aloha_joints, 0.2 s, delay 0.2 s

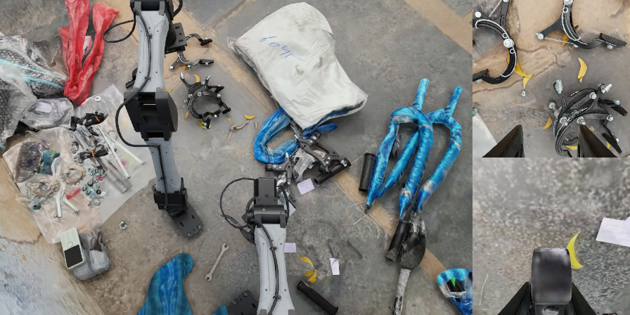R joints 53 93 64 -62 0 49, 165 10 85, 0 0 -100, 8 -100 0, 24. L joints 54 121 128 -89 -3 -15, 244 564 202, 5 15 -99, 94 -35 0, 39. Camera 67 -7 1068, 16 22 -96, 81 -59 0
[0.945, 2.119, 2.242, -1.545, -0.045, -0.267, 0.40, 0.927, 1.620, 1.122, -1.078, -0.004, 0.847, 0.24]

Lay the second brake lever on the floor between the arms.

[0.945, 2.119, 2.242, -1.545, -0.045, -0.267, 0.41, 0.950, 1.472, 0.948, -1.061, -0.005, 0.458, 0.00]
